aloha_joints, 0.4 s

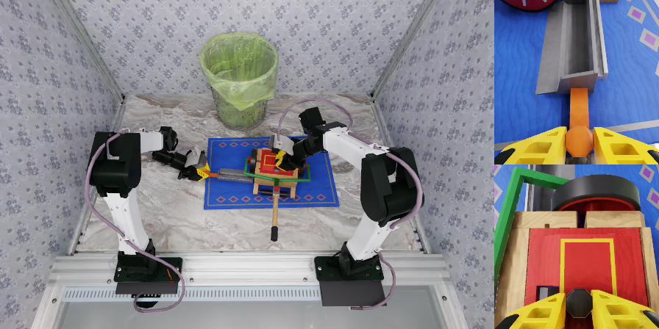R joints 16 103 69 -38 -35 -61, 339 -110 95, 9 61 -79, 99 -13 0, 17. L joints -3 121 70 -46 55 97, 331 155 29, -11 -80 -59, -99 12 1, 17. Camera -112 -2 853, 50 0 -87, 0 -100 -1
[-0.052, 2.106, 1.220, -0.800, 0.952, 1.700, 0.18, 0.273, 1.798, 1.198, -0.665, -0.604, -1.063, 0.18]

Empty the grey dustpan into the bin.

[-0.050, 2.117, 1.223, -0.791, 0.959, 1.707, 0.00, 0.273, 1.798, 1.198, -0.665, -0.604, -1.063, 0.00]
